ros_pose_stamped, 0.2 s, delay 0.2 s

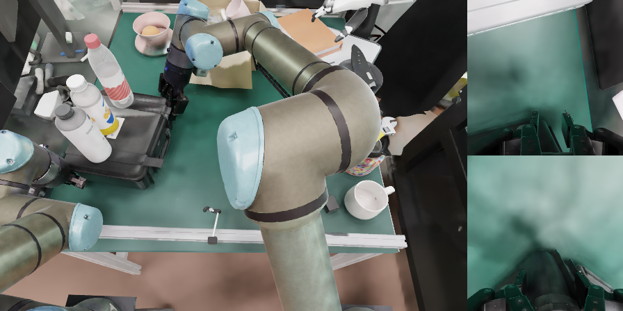R 592 209 67, -35 34 -87, -82 -56 11, 60. L 363 441 58, 25 17 -95, 27 93 24, 30. Camera 71 -8 771, 47 1 -88, 3 -100 0
right_pose: {position: {x: 0.5922, y: 0.2089, z: 0.0669}, orientation: {x: -0.851, y: 0.462, z: 0.242, w: 0.066}}
right_gripper: {position: 0.0597}
left_pose: {position: {x: 0.3633, y: 0.4412, z: 0.0580}, orientation: {x: 0.152, y: 0.977, z: 0.104, w: 0.109}}
left_gripper: {position: 0.0301}

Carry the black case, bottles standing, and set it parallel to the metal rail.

right_pose: {position: {x: 0.5923, y: 0.2096, z: 0.0659}, orientation: {x: -0.851, y: 0.462, z: 0.241, w: 0.066}}
right_gripper: {position: 0.0596}
left_pose: {position: {x: 0.3662, y: 0.4395, z: 0.0594}, orientation: {x: 0.152, y: 0.977, z: 0.104, w: 0.109}}
left_gripper: {position: 0.0295}
